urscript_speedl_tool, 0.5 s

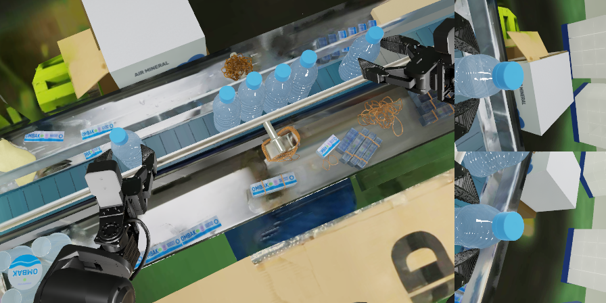R 318 795 457, -58 54 61, 72 0 69, 61. L -212 794 228, -14 54 83, 99 1 16, 61. Camera 989, 0 96 27, 100 0 0

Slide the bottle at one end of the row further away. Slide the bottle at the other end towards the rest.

speedl(in_tool([-0.002, 0.009, -0.003, 0.00, 0.00, 0.00]), a=5) # right
rq_move(135) # right
speedl(in_tool([0.002, 0.023, 0.003, 0.00, 0.00, 0.00]), a=5) # left
rq_move(135) # left
